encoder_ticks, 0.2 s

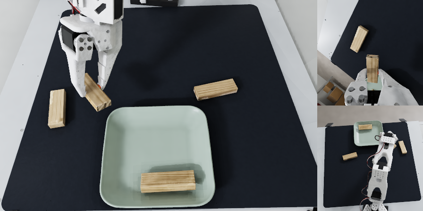R joints 7 24 -13 56 -31, 299 -40 58, 39 -5 -92, -69 64 -33, 21. Camera 495 96 327, -55 -12 -83, -17 99 -3
2123,2320,1905,2681,1693,21

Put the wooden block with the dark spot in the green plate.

2066,2371,1836,2681,1749,10
